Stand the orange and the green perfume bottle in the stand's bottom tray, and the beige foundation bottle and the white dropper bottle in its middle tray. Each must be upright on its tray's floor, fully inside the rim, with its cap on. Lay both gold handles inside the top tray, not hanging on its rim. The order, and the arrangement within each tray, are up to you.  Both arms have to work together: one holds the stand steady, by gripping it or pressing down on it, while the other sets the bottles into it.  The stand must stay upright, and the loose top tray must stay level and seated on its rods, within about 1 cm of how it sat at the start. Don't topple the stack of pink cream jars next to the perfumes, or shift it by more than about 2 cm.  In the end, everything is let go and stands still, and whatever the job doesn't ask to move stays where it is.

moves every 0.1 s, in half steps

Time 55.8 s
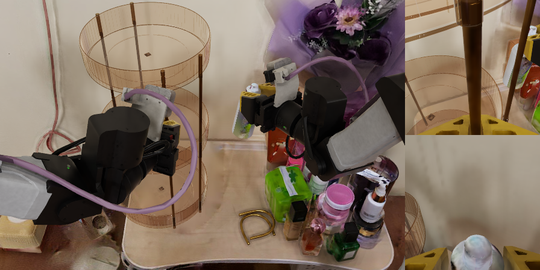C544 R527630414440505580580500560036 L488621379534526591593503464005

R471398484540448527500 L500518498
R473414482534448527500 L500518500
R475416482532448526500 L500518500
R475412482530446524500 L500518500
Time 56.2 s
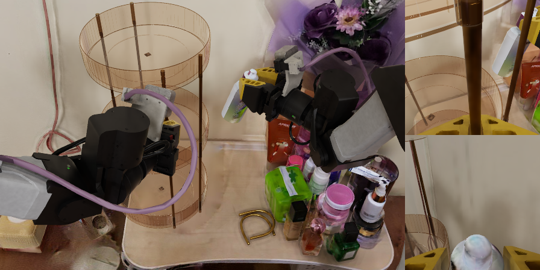C544 R524623415424488564564502577036 L488621379534526591593503464005

R475410482526446522500 L500518498
R473414482519446519500 L502518498494502502500
R473422482515446513500 L502518498494502502500
R479446482511460507500 L502518498494502502500
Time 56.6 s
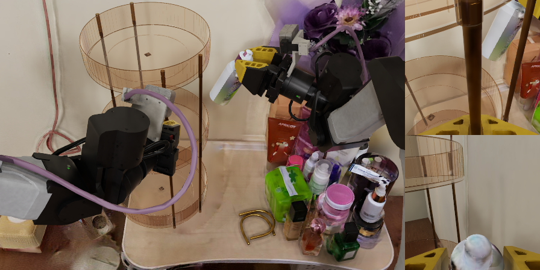C544 R520612415412476542543500590036 L488621379534526591593503464005

R480460479504462500500 L502518498494502502500
R482472477499462492500 L502518498494502502500
R478478480497470492500 L500516498
R479488484495480492500 L500516498
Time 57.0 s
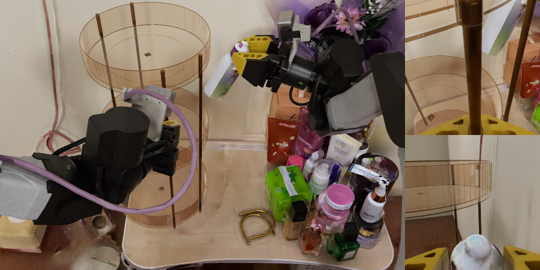C544 R518607413406477526527497596036 L488621379534526591593503464005

R479500486493488492500 L500516498
R479496488496492494500 L500516498
R479488488500494496500 L500516498
R477482486502494496500 L500516498
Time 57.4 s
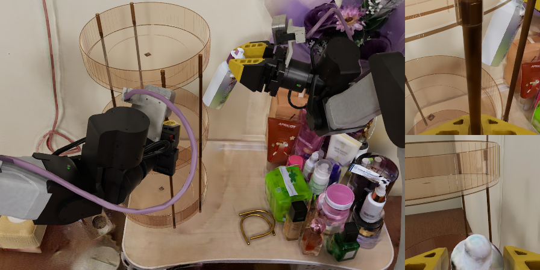C544 R516611412404482523523502597036 L488621379534526591593503464005

R479478486504494496500 L500516498
R485472489506498498500 L500516498
R489466491508498499500 L500516498
R493462490510500501500 L500516498
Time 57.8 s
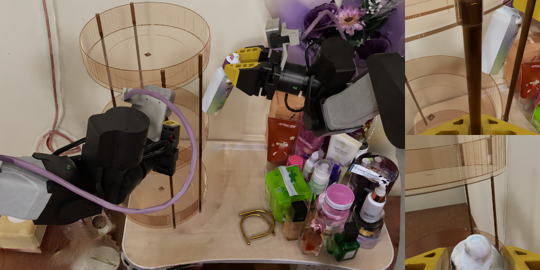C544 R514613411404485521521504598036 L488621379534526591593503464005

R495458490512500503500 L500516498
R495458490512500503500 L500516498
R495458490512500503500 L500516498
R495456490512500503500 L500516498
R495458490512500503500 L500516498
R495458490512500503500 L500516498
R495456490512500503500 L500516498
R495458490512500503500 L500516498
R495458490512500503500 L500516498
R495458490512500503500 L500516498
R495458490512500503500 L500516498
R495458490512500503500 L500516498
R495460492512500503500 L500516498
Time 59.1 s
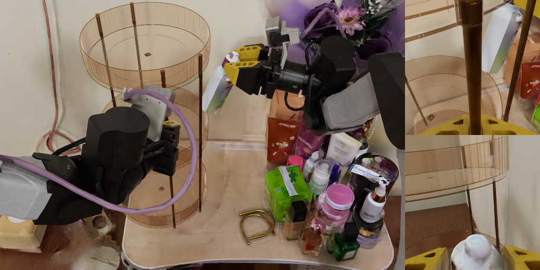C544 R514611410403484521520502598036 L488621379534526591593503464005

R496468494510502501500 L500516498
R498480500506502502500 L500516498
R500492502 L500516498
R500498504 L500516498
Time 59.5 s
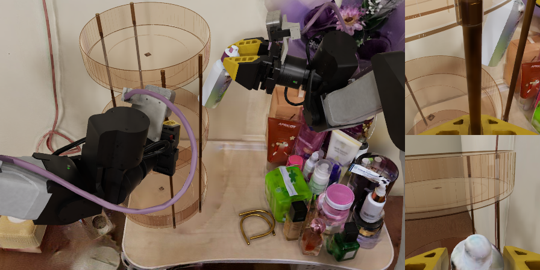C544 R514608409403483520520499598036 L488621379534526591593503464005

R500500506 L500516498
R500500506 L500516498
R500498504 L500516498
R500498506 L500516498
R500498506 L500516498
R481496508500500506500 L500516498
R461494511501500510500 L500516498
R443510510501496508500 L500516498
R437542515494496504500 L500516498
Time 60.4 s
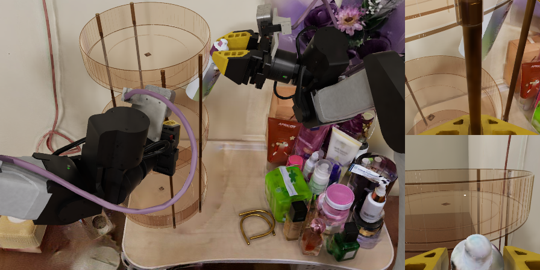C544 R507604408403479515516494598036 L488621379533525591594503465005

R442576523488494495500 L500516498
R440588523487490489500 L502518496494502504500
R448576528491490487500 L502516496494502502500
R461572535491490485500 L500516498494502502500
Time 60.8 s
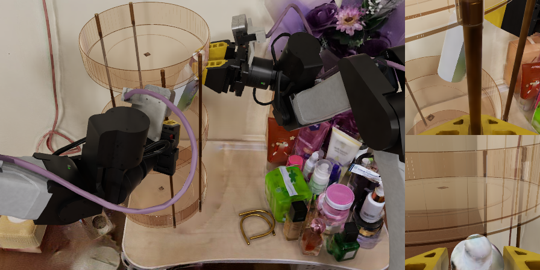C544 R498610410402482509510495599036 L488621379534525591593503465005

R481570544488492481500 L500516498494502502500
R494570547488492477500 L500516498494502502500
R497562536486494473500 L500516498
R496556524486494469500 L500516498
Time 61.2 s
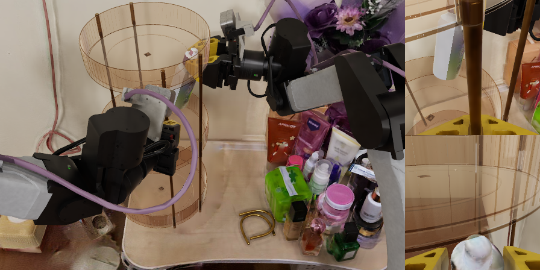C544 R495613415401490505505493600036 L488621379534525591593503464005

R491560517483500467500 L500516498
R489556511485502465500 L500516498
R494542496490498475500 L500516498
R499526486495496484500 L500516498
